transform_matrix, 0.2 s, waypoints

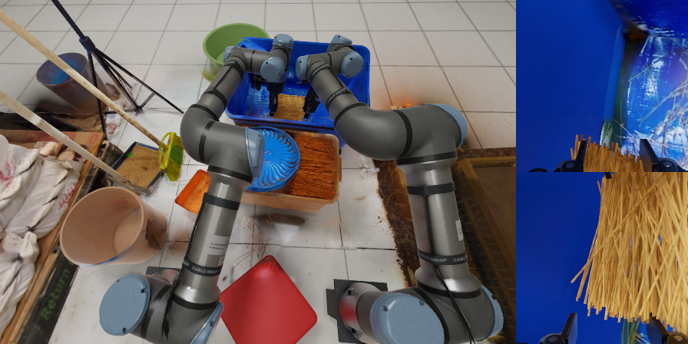R 775 -160 242, -35 31 -88, 93 4 -36, 63. L 791 0 236, -16 11 -98, 98 9 -15, 50. Camera 71 -3 1015, 44 5 -89, 6 -100 -3
right matrix: 0.075 0.932 -0.354 0.775 0.951 0.040 0.307 -0.160 0.300 -0.359 -0.884 0.242; gripper: 0.063
left matrix: -0.069 0.984 -0.163 0.791 0.990 0.088 0.110 0.000 0.123 -0.154 -0.980 0.236; gripper: 0.050

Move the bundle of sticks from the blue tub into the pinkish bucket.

right matrix: 0.072 0.932 -0.355 0.767 0.949 0.045 0.311 -0.154 0.306 -0.359 -0.881 0.293; gripper: 0.064
left matrix: -0.062 0.985 -0.163 0.783 0.991 0.081 0.108 -0.004 0.120 -0.154 -0.981 0.287; gripper: 0.049
